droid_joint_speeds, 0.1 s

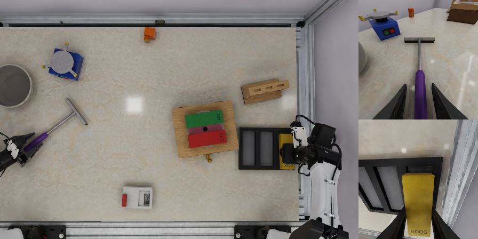R joints -20 102 67 -55 -8 -18, 295 -484 45, 3 13 -99, -3 -99 -13, 44. L joints 27 107 40 -3 61 66, 336 406 26, 55 -70 -46, -79 -62 1, 46. Camera 355 -94 1230, 5 -1 -100, 0 -100 1

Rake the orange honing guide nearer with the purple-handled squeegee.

[-0.01, 0.00, 0.02, 0.03, 0.10, -0.03, 1.00, -0.06, 0.05, -0.03, 0.16, -0.02, -0.10, 0.52]
